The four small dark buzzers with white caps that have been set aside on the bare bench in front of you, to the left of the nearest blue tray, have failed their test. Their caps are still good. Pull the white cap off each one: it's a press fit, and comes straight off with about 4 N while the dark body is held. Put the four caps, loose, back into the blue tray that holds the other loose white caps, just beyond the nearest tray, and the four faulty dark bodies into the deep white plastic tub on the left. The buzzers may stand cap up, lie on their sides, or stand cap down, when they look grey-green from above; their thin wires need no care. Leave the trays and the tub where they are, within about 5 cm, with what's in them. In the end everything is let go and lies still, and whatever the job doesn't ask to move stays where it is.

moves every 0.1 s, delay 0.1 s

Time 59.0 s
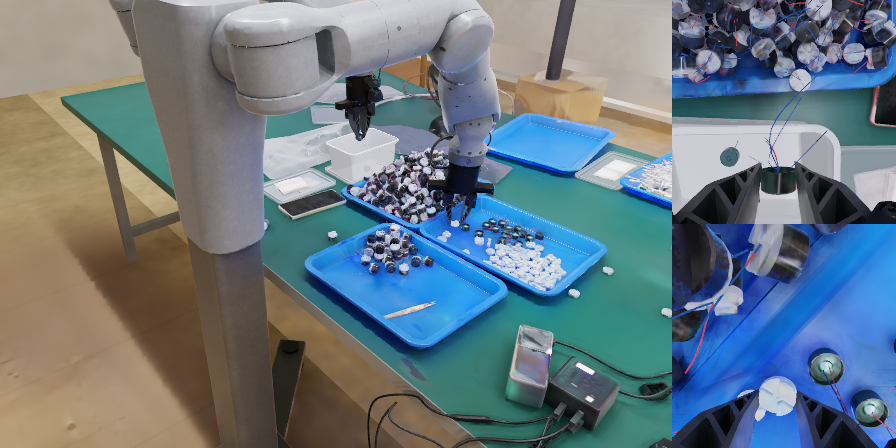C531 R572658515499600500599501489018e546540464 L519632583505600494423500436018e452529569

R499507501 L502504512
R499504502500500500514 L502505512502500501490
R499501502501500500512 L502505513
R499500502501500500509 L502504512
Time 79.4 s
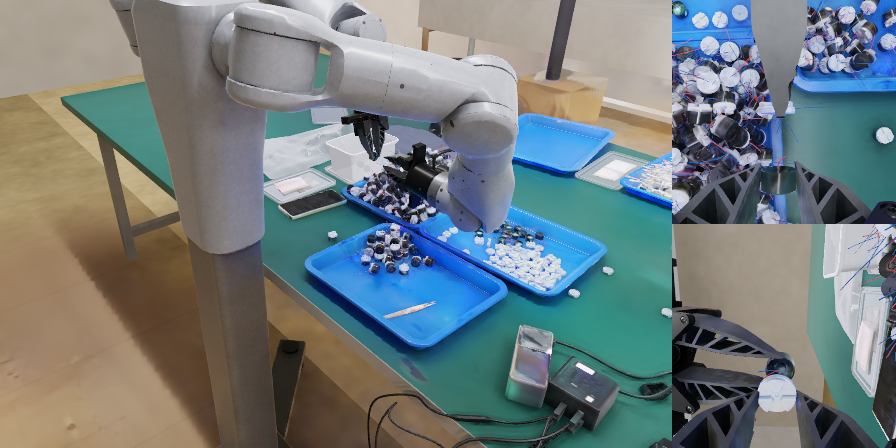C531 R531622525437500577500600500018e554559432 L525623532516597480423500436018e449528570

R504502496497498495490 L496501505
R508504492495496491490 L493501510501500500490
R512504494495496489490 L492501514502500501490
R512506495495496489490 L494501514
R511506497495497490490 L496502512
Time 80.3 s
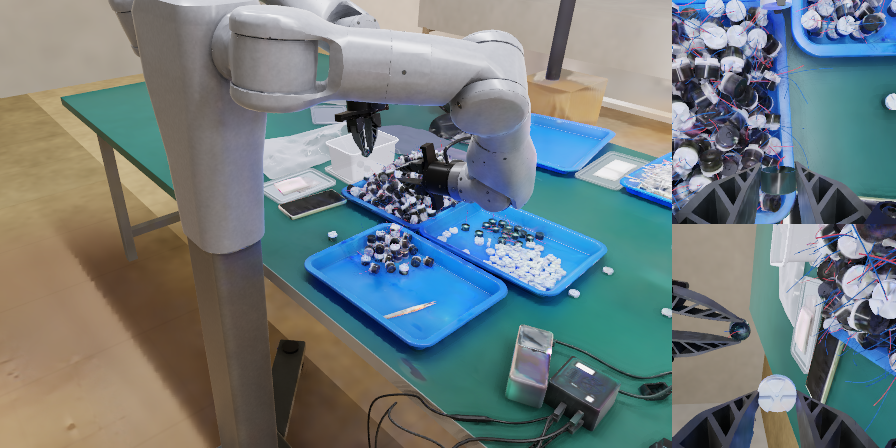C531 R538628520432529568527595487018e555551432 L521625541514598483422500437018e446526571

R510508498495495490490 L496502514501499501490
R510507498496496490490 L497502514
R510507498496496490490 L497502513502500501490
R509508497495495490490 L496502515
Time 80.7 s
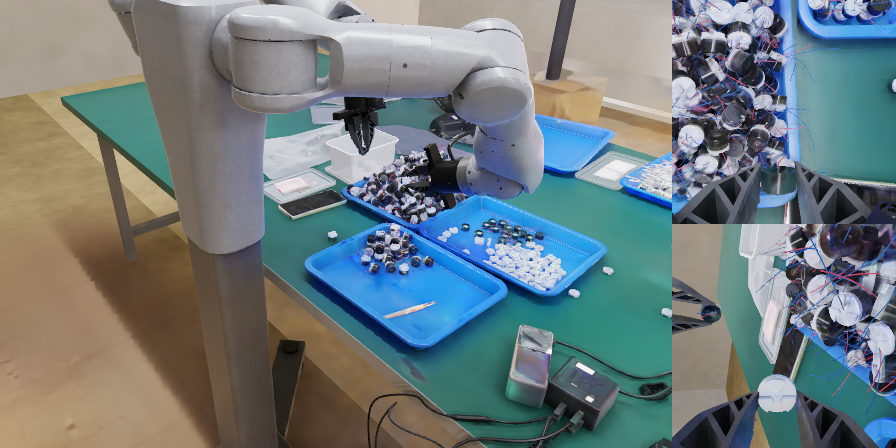C531 R542631518433541562539590483018e555548434 L520625545513598484423500437018e445526571

R509506498495496491490 L497502513
R509506499495496491490 L497502514501499501490
R510508497495495490490 L496502515
R509507498495496490490e500496502 L497501514502500501490
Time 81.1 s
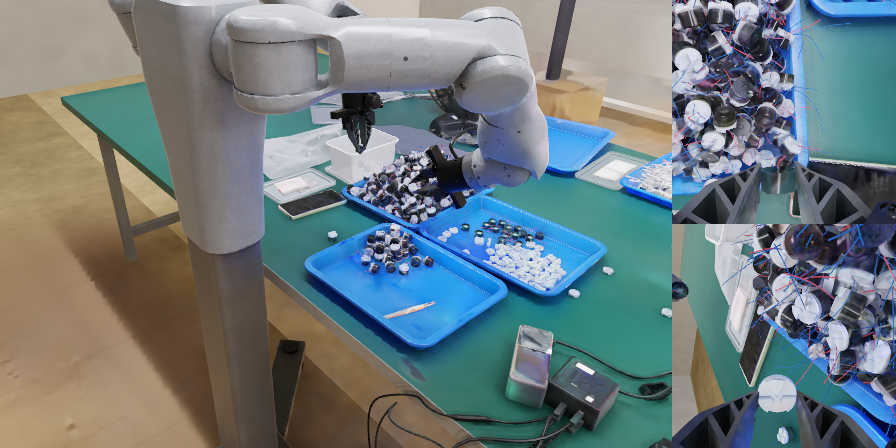C531 R546635516436556553554582479018e555545436 L518627551511598485423499437018e444526571

R510507498495496490490e500495501 L497502514
R509505498496496491490 L498502515
R509506498496496491490 L498502514501499501490
R509507498495496491490 L498502514502499501490
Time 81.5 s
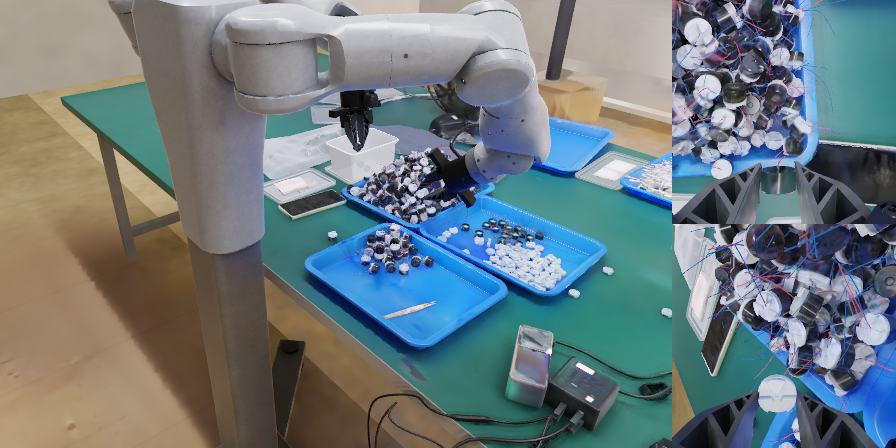C531 R550638515442566547564573477018e555543437 L517627556510599487423500437018e444525571

R509508497494495490490 L498503515
R509506498495495491490 L499502514501500501490
R509506498496496491490 L499503514501500502490
R510508497495496489490 L499503514502500501490
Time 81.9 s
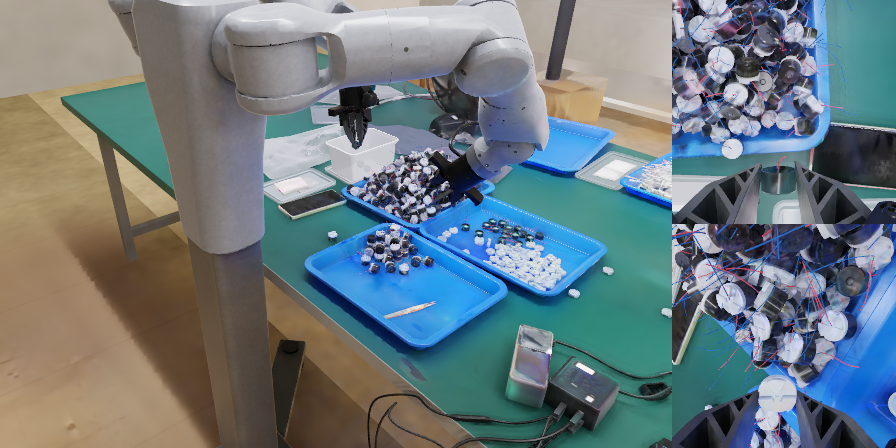C531 R554641513448577538575562476018e555541439 L516628561509599489423500436018e444526571

R508507498495495491490 L499504513
R507506498495495491490 L499504513501500501490
R510508497495495490490 L499504515
R508506498496495491490 L500503513501500501490
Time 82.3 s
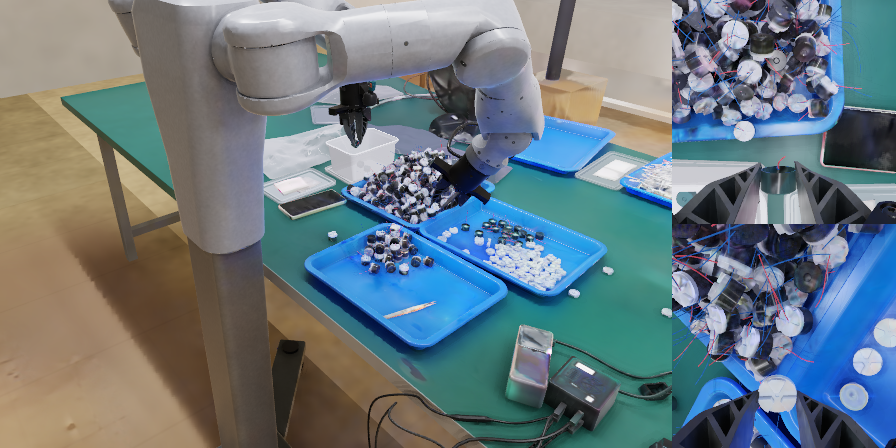C531 R559645511459587528585547477018e554538443 L516630567508599491423500437018e445526571

R508507498495496491490 L500504513502500502490
R509507497494495490490 L501504513
R507507497495495491490 L501504513e502507501
R507507498495495491490 L500504513501499501490e502507501
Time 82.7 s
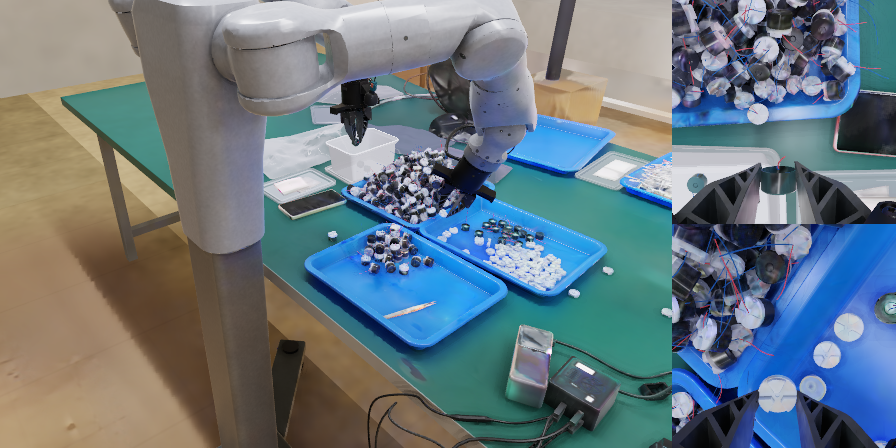C531 R563648509469593520591535479018e553537445 L516631572506600493422500437018e447527570

R509508497495495490490 L502504513
R508507498495496491490 L502503512501500501490
R506508498495495491490 L502504513
R506510498494494489490 L502504513502500501490
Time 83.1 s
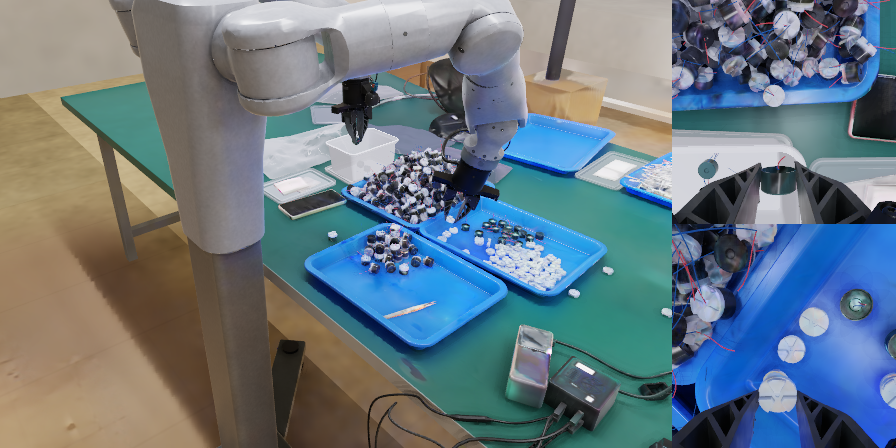C531 R568651507483598511597519482018e552536449 L517632577505600494423500436018e448529570

R504510499495495490490 L501504513
R501511500495495492490 L502504512501500502490
R500513499495495491490e494500518 L502505514
R499513500495496492490e493501518 L502505513
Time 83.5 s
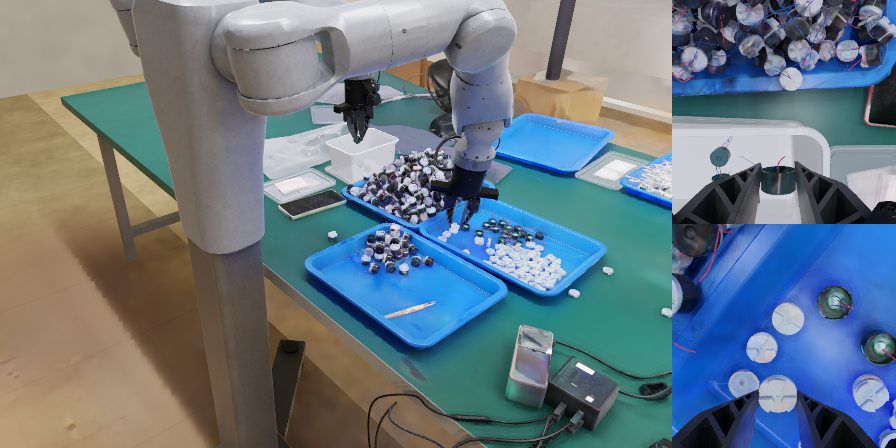C531 R570655507495600504599506487018e551536453 L518633582504600495423500436018e450530570

R498509501497497496490 L501505513502500501490
R498508501 L502506513
R500508500 L502505511501500502490
R500505501500500500514 L501508511502500502490
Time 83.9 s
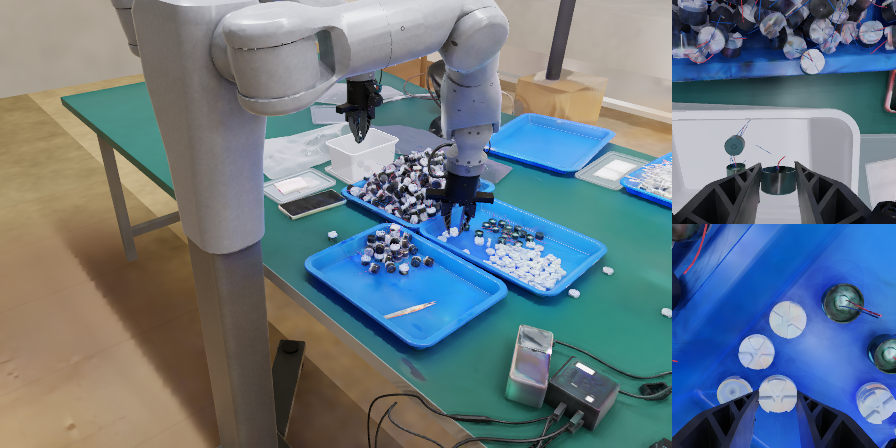C531 R570659506500600500599500489018e550537457 L519635588502600497423500436018e454533569

R499502501500500500512 L502510510
R499500501500499500508 L501510509501500501490
R499496501 L500511506
R498492502 L500514502
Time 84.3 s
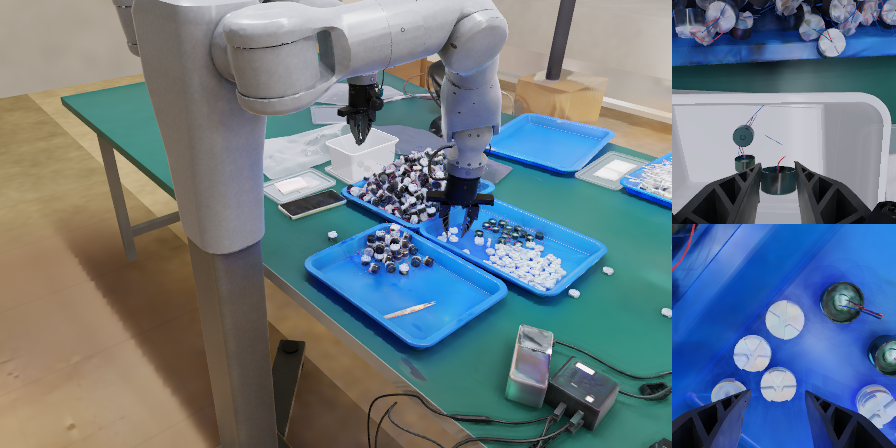C531 R570659506500600500599500490029e550537457 L520639591501600499423500436018e456537568

R499490502 L500514501
R499488501500497500500 L500514501
R499486501500495500500e497485502 L500514501
R500487500500496500500 L500513500
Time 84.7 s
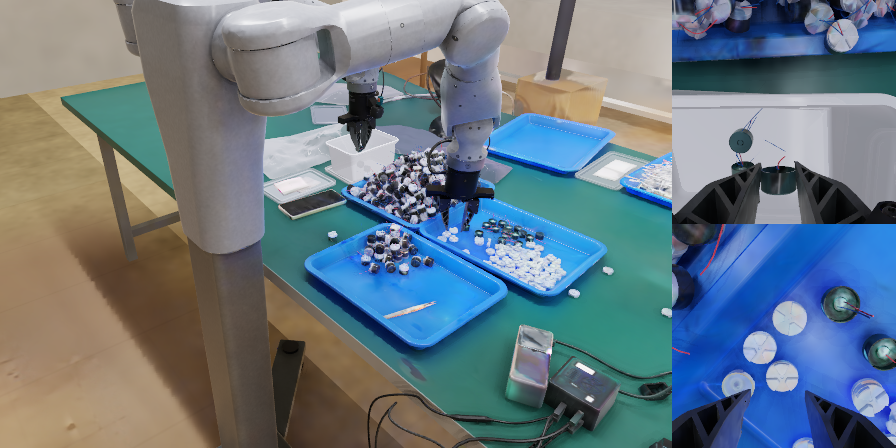C531 R569655506499600500600501493029e549534457 L520645591501600499423500436018e458540567

R499486502501495499500 L500514500
R497486502501494500500 L500515500
R497487501500495500500 L500513499
R496487501500495500500 L500513499
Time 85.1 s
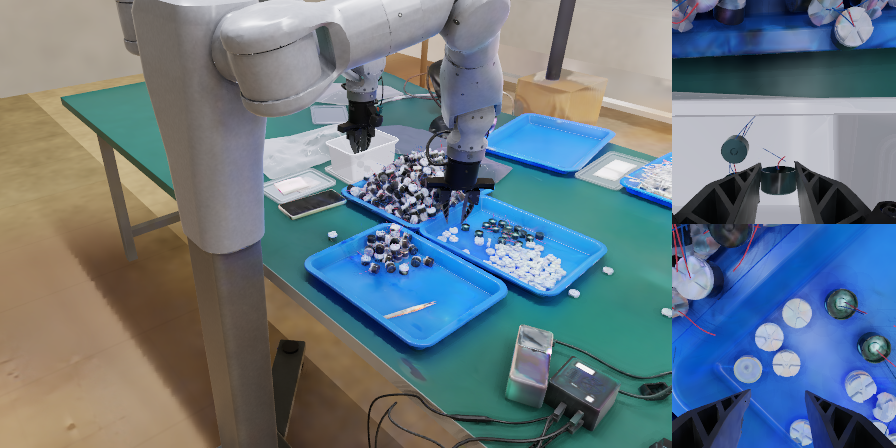C531 R569650506500600500600500500029e549529457 L519649591500600499423500436018e459544566

R493487501500494500500 L501514500
R493489502501494500500 L501513499
R491490502501494500510 L501512499
R489490500500494500510 L501511499
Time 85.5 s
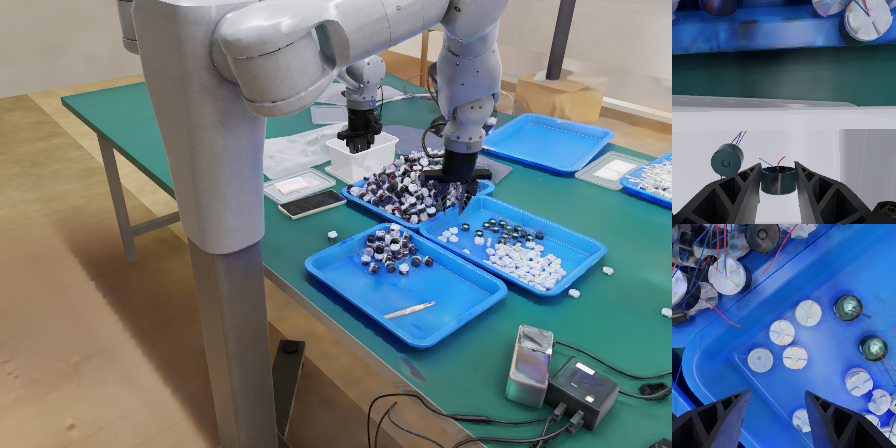C531 R566645507500600500600500509033e548524456 L519655591500600499423500436018e460548565

R490491501500495500506 L501510499
R488494502500495500500 L502505499500500500514e499508499
R486495502501494500500 L502501499500500500510
R487495502501494500500 L501500499500500500508
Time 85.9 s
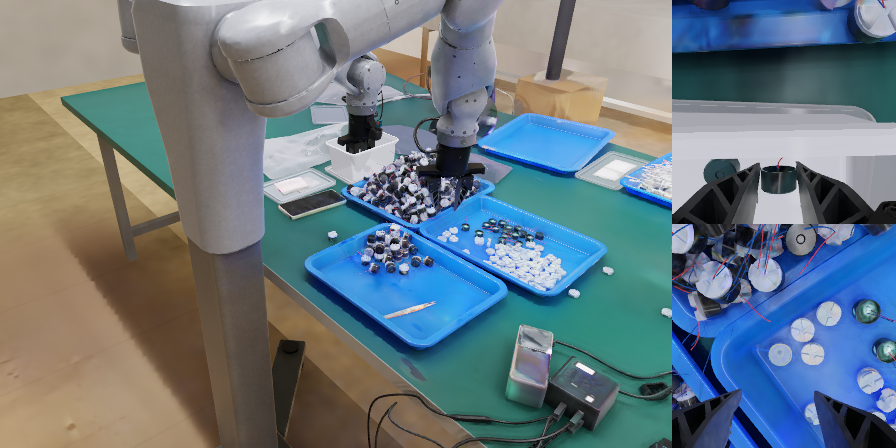C531 R562643506500600500599500515038e547521456 L520657591500600500423500436023e461550565

R487496502500494500500 L499496501
R485497503500494500500 L500491500
R485498503501495500500 L500489501
R486498503501495500500 L500487502500500500510
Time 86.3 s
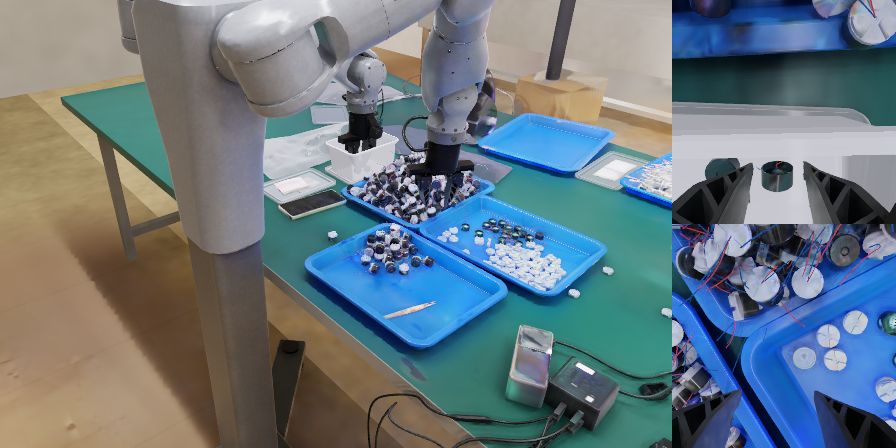C531 R557642506500600500597500523038e546519456 L520655591500600500423500436028e460549566

R485499502500495500500 L500486502500500500510
R486499503500496500500 L501486502500500499505
R486499503501495500500 L500486501
R485499502501495500500 L500485501
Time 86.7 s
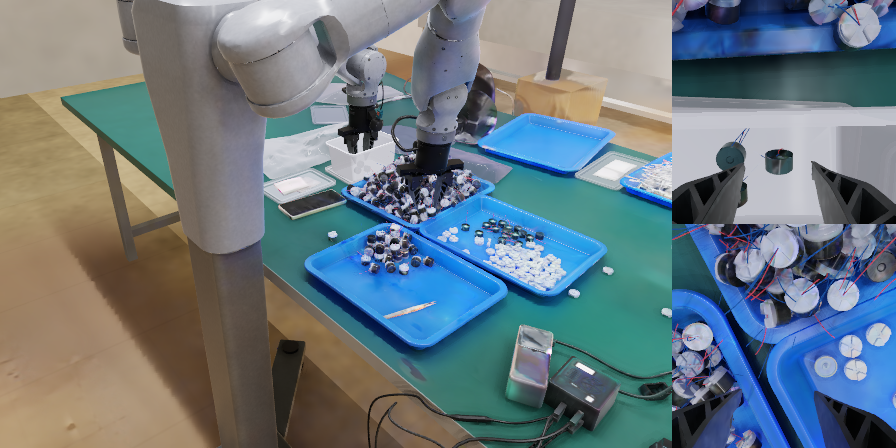C531 R552642506499600500596501528038e545518456 L520651591500600499423500436037e459546567

R486499502500495500500 L501486501
R486498503500495500500 L501486501
R485498503501495499500 L500485501
R486498502501495499500 L500485501
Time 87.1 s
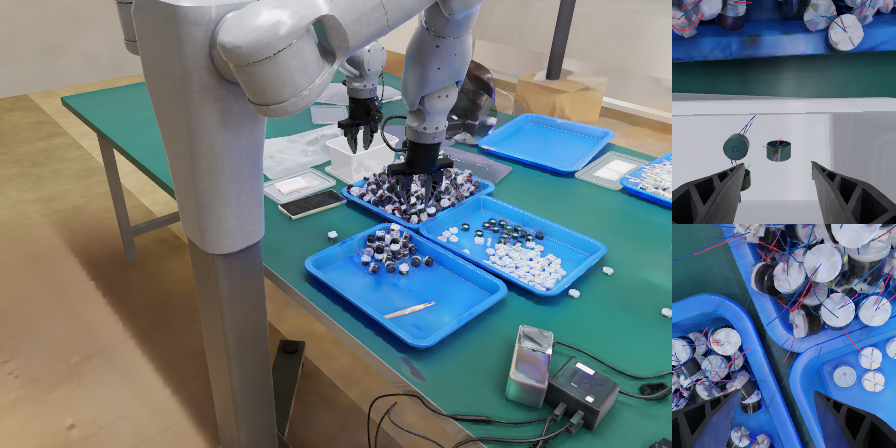C531 R547641507500600500594500533038e545517457 L520646591500600499423500436037e457542567

R487497502500495500500 L500487501
R489496502500496500500 L500489501
R489496502500496500500 L500489501
R490496502500496500500 L500490501
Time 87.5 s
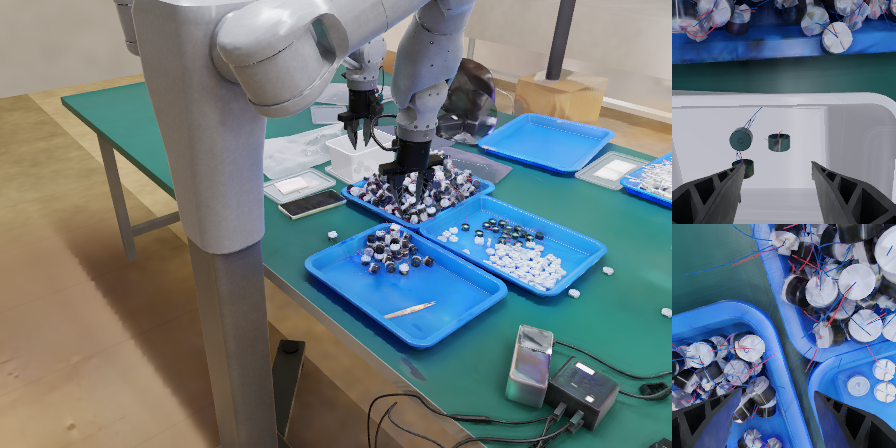C531 R542640507500600500592500539038e544515457 L520640591500600499423500436037e456539568

R494497502 L500493501
R492494501501497500500 L500491501
R489491501501495500500 L500487501
R489491502501495500500 L500486501
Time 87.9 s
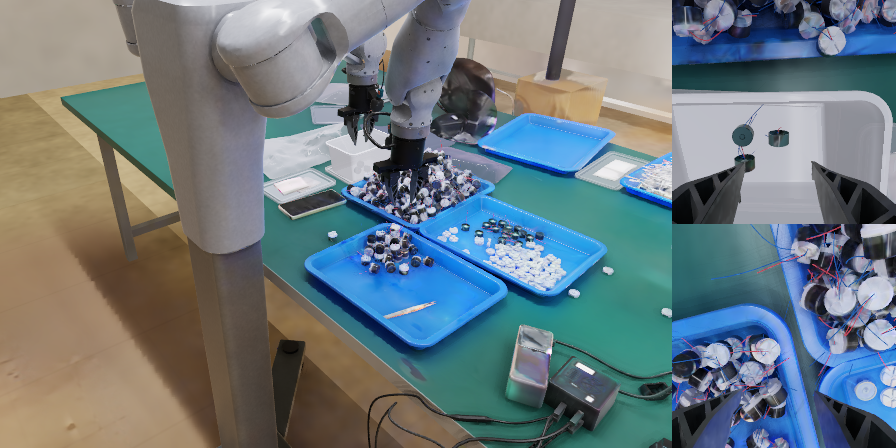C531 R539638507500600500590500544038e543513457 L520637591500600499423500436037e455536568

R490491502500495500500 L500486501
R489490502500495500500 L500485501
R493493502500497500500 L500490502
R497497501 L500496501e497502502
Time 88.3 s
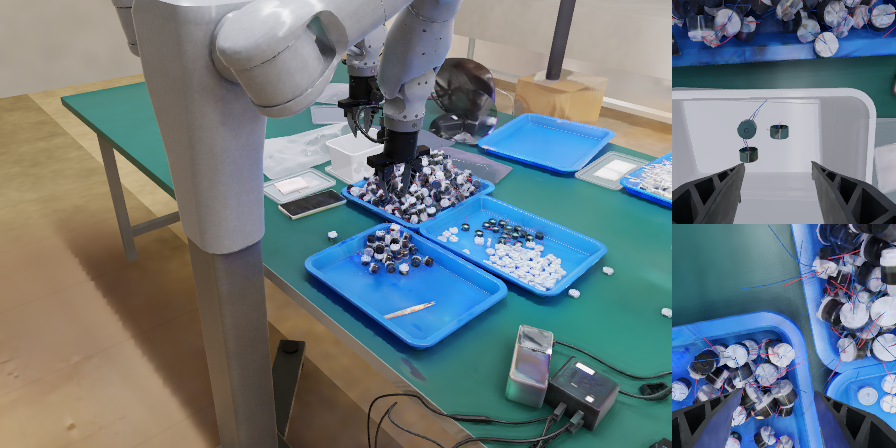C531 R536635507500600500588500548038e541511457 L520632591501600499423500436037e454534569

hold
hold
hold
hold
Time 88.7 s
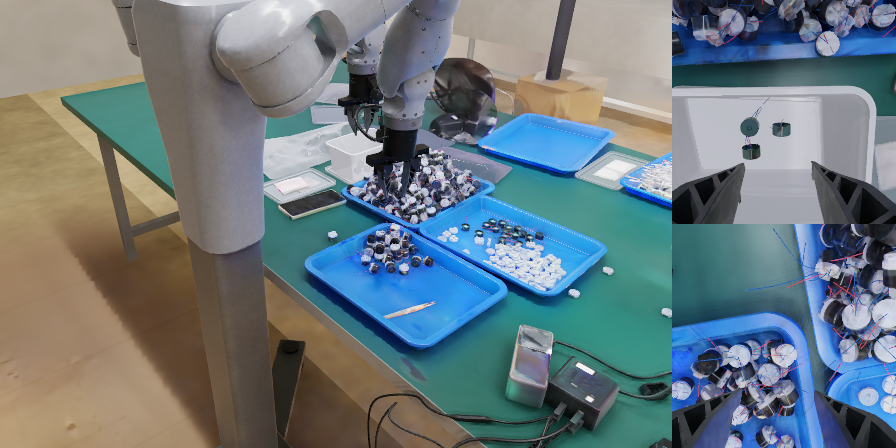C531 R536635507500600500587500548038e540511459 L520632591501600500423500436037e453534569

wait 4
R490506502500498500500e498502507
R466519507500494500500e491508525
R437535507500490500500e482517543
R419543501499487501500e475523552
R421539492498488501500e473525548
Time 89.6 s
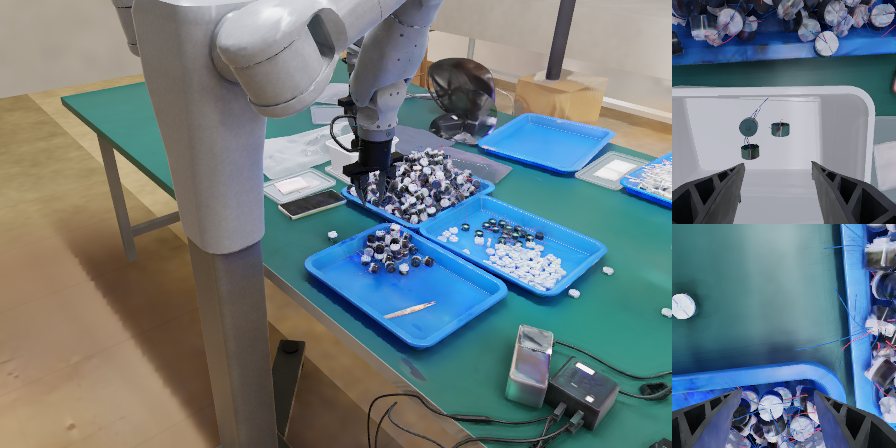C531 R520643510501600502583498555038e537514468 L520632591500600500423500436037e453534569

R445526490498491501500e479518532
R474512493499495501500e490509514
R494503498
hold
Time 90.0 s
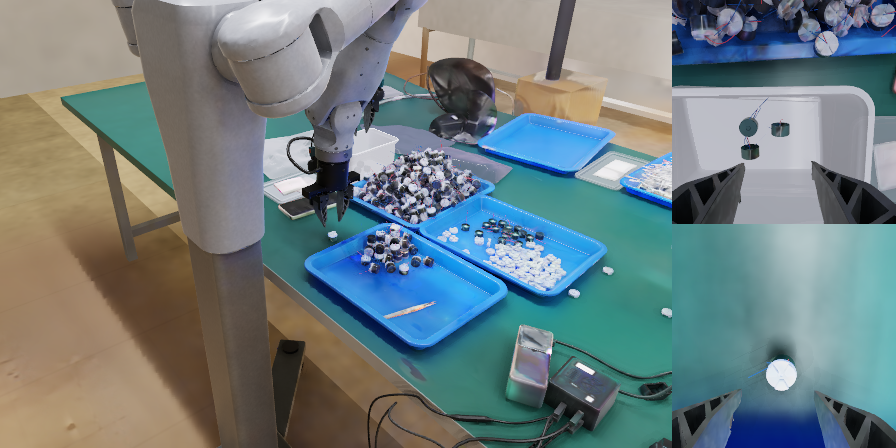C531 R502652508500600500577500564038e530520479 L520632591500600500423500436037e453534569

hold
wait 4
R500503501
R501506501
R501505500
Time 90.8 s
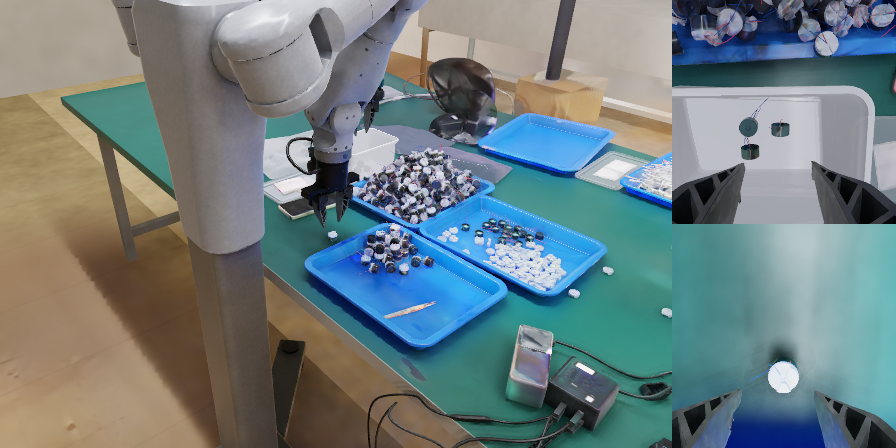C531 R502653508500600500577500563038e530521480 L520632591500600499423500436037e453534569

R502505500
R502506500
R502507500
R501506500
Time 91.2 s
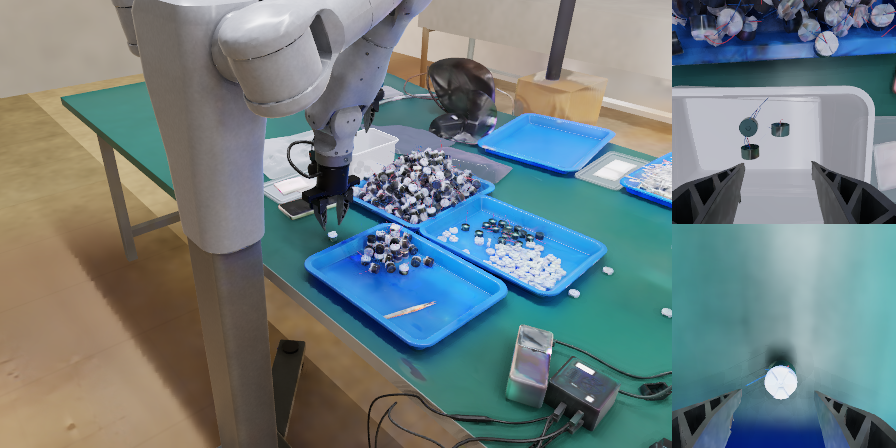C531 R502655508499600500577500563038e530522480 L520632591500600499423500436037e453534569

R501505500
R501503500
R502503500
R502504500
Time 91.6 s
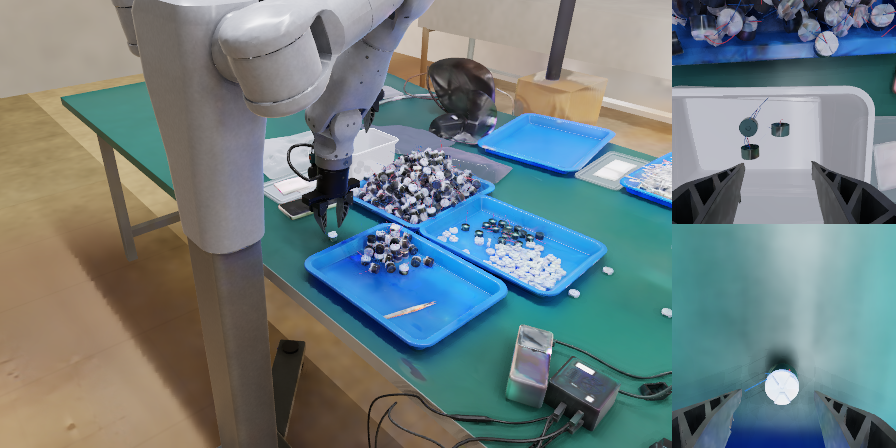C531 R502656508499600500577500563038e530524481 L520632591500600499423500436037e453534569

R501505500
R501505500
R501505500
R502504500
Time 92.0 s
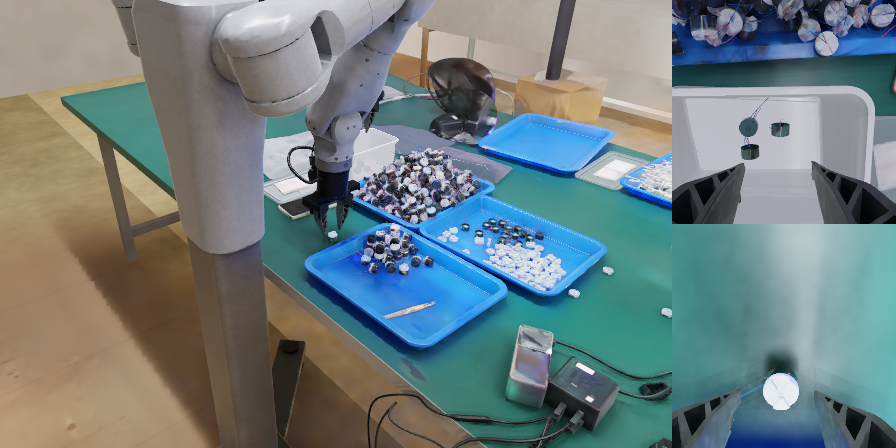C531 R502658508499600500577500563038e530525481 L520632591500600499423500436037e453534569

R501504501
R501505501
R501505500
R502504500
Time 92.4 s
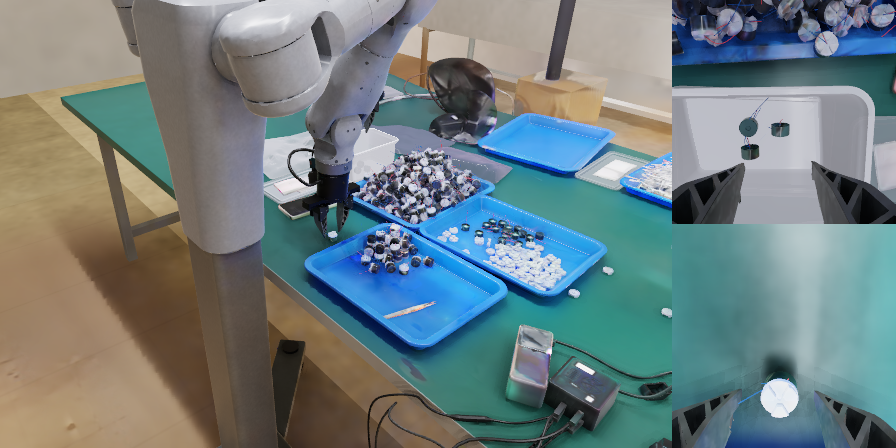C531 R502659508499600500577500563038e530526482 L520632591500600499423500436037e453534569

R501502500500500499462
R501501500500500499462
R500501499500500500478
R500500499500500500483
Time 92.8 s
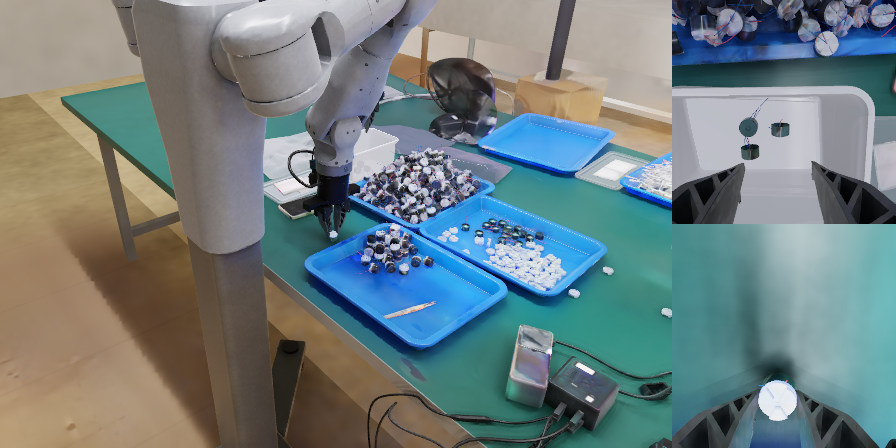C531 R502660508500600500577500563018e530527482 L520632591500600499423500436037e453534569

R500500499500500500483
R500500499500500500483
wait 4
R501498500 L498500498498500499500
R501495500 L497499495496500497500
R501491501500502503490 L495498492494499495500
R499488501500504505490 L495497490493499494500
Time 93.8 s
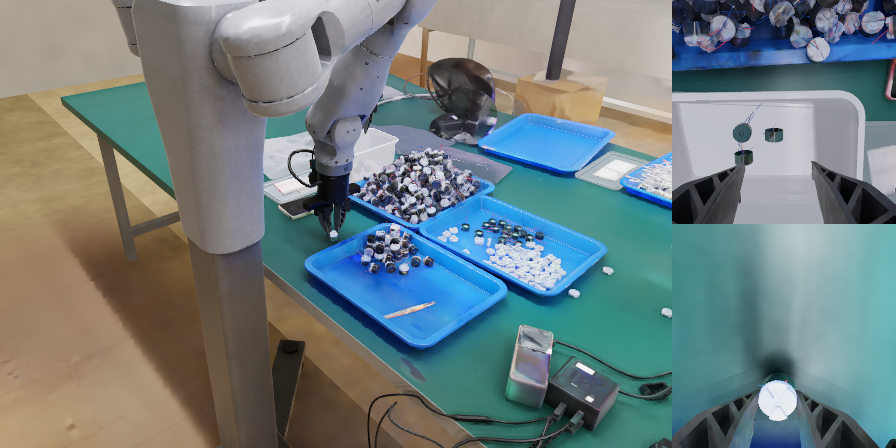C531 R502658507498600500578501563018e531525480 L518632589504600494423499436037e449534571

R501488503501507508490 L495497490493500493500
R499488504502508512490 L495497489493500493500
R502488505502509513490 L494496489492500493500
R504488506502510512490 L495496490492500493500
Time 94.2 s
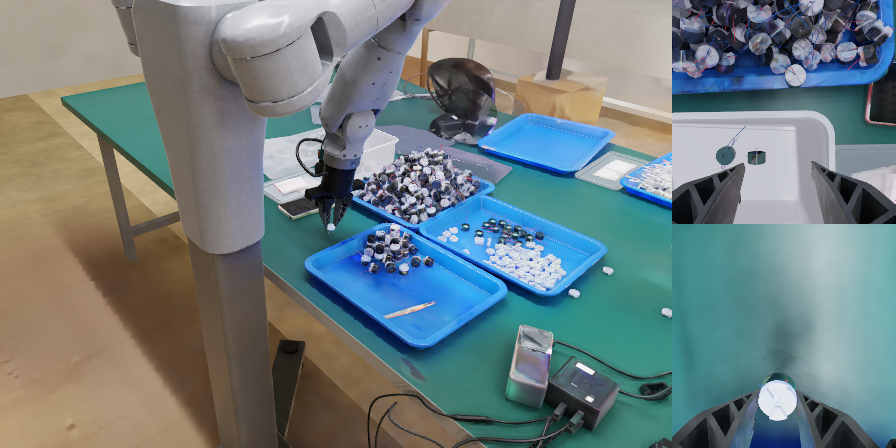C531 R501654508483598502583513555018e536523474 L516631583514597482423499437037e441535574

R505489507502510512490 L495497491493499493500
R504490507501510512490 L494498489492499493500
R504491509501510512490 L493499488492500494500
R503491509502510512490 L494499490492500494500
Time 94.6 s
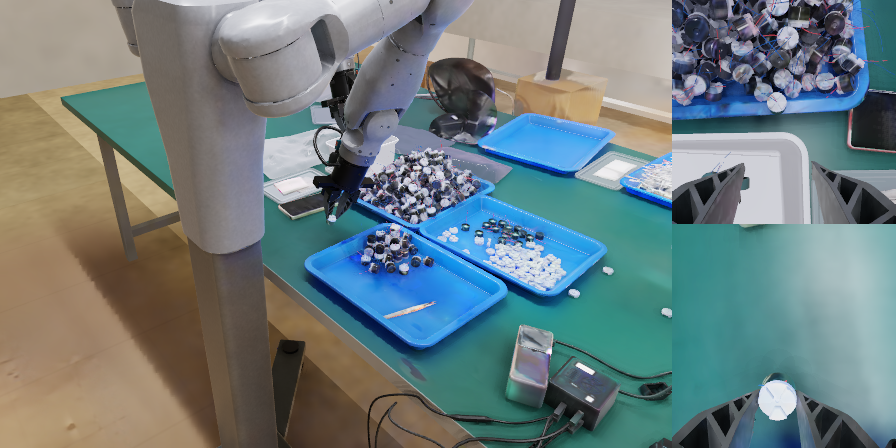C531 R501649511466594507586528544018e542524467 L514629579523593472423500436037e433536576

R503492509502510512490 L494498489492500493500
R503492508501509512490 L493499490492499493500
R503493509501509512490 L493499489491499493500
R503492509502509512490 L494499489491500493500
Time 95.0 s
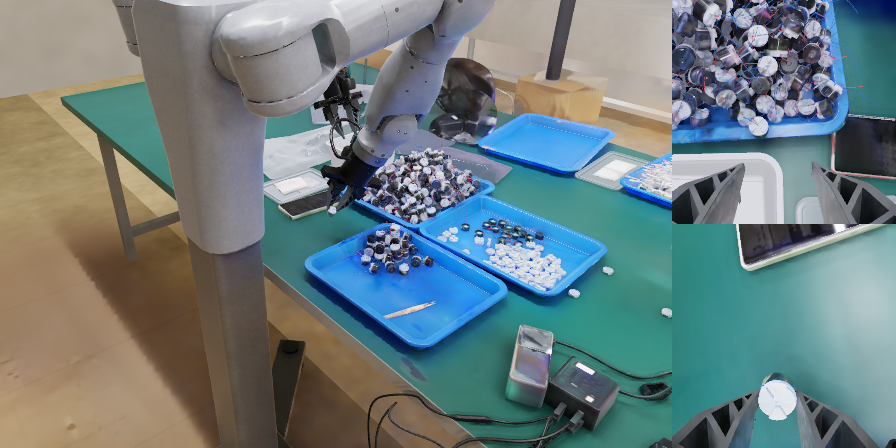C531 R502646513453587513585540534018e546527462 L512628575532587462423500437037e426538576

R503492509502509512490 L494499489491500493500
R503492509501510512490 L493499489491499493500e482513500
R502492510501509512490 L492500489492499494500e482512500
R502492509502509512490 L492500489493500495500
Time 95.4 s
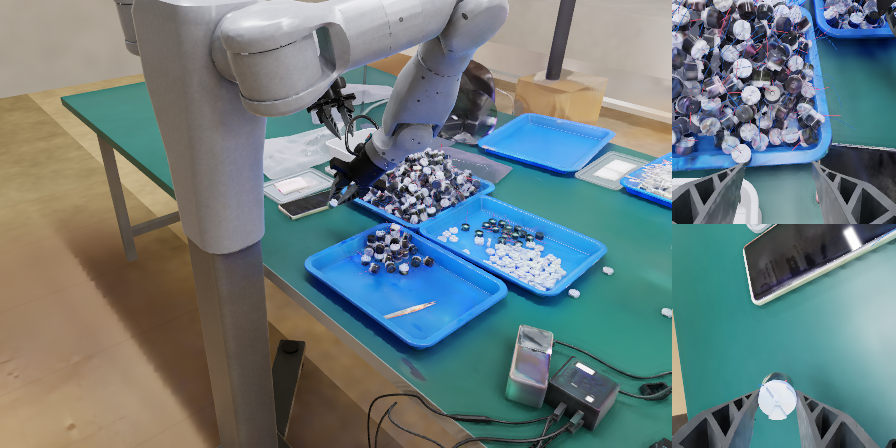C531 R502642517439576522579556523018e549531456 L509627569541576450423500436037e419542577

R502492510502509512490 L494499489493500495500
R502492509501509512490 L494498489493500495500
R503491509501509512490 L493499488493500495500
R503491509502509512490 L493499488493500494500
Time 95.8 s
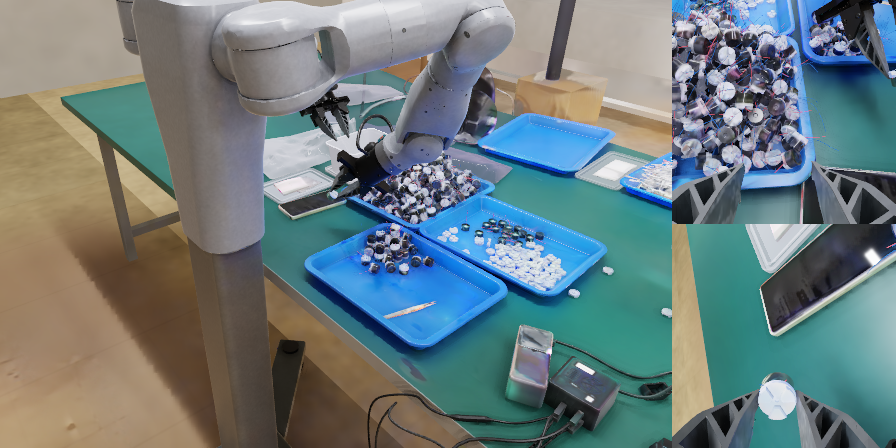C531 R502639521430564532571569515018e551536452 L507626564547567442422500437037e414545576

R503492509502509512490 L492500489493499494500
R502492509501509512490 L493500489493499495500
R502492509501509512490 L493499489492500495500
R502492508501509512490 L493499489492500494500
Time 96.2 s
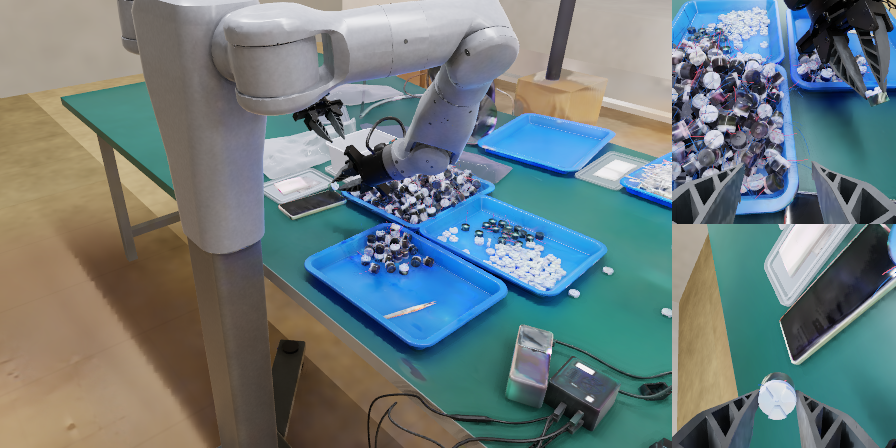C531 R503635524425551542559580508018e553542449 L505625559552556436422500437037e410547576

R502492508501509512490 L493500490493499494500
R502492508502508512490 L493500489492499495500
R502492508502508512490 L493499489492500494500
R503492508501509512490 L492500489492500494500
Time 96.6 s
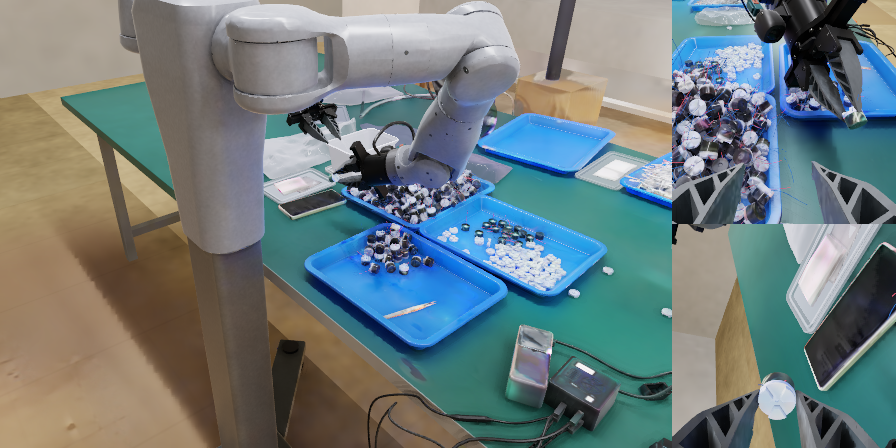C531 R504632527423537553545589503018e553547446 L502624554557542430422501437037e408550575

R503491508501509512490 L493500490492499495500
R502491508501509512490 L493500490492500495500
R502492508501508512490 L494500489492500494500
R502492508502508512490 L495501488492500494500e498513497
